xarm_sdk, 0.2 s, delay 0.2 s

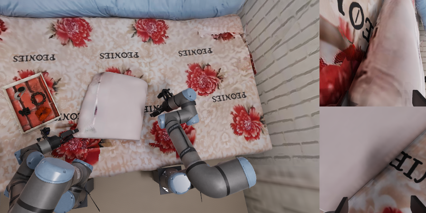R 435 -225 106, -8 52 -85, 52 -71 -49, 88. L 361 263 46, 40 -80 -44, 20 -39 90, 88. Camera 158 -12 1325, 25 -20 -95, -12 -98 17
right.set_servo_cartesian([435.0, -224.9, 106.2, -150.2, -12.2, 29.3])
right.set_gripper_position(850)
left.set_servo_cartesian([361.4, 262.8, 46.3, 116.1, -0.1, 26.5])
left.set_gripper_position(850)

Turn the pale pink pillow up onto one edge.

right.set_servo_cartesian([489.3, -257.0, 146.4, -130.3, -6.8, -0.2])
left.set_servo_cartesian([365.7, 257.2, 72.6, 106.2, 0.0, 26.2])
